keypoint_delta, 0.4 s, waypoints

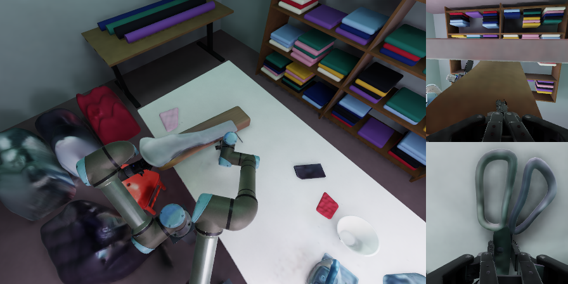R 71 1201 701, -8 94 34, -97 0 -24, 26. L -382 1165 613, 88 -16 45, -46 0 89, 0. Camera 1225, 0 85 53, 100 0 0

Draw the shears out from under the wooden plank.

R562497408478501493529501506 L500496500503501496498501504
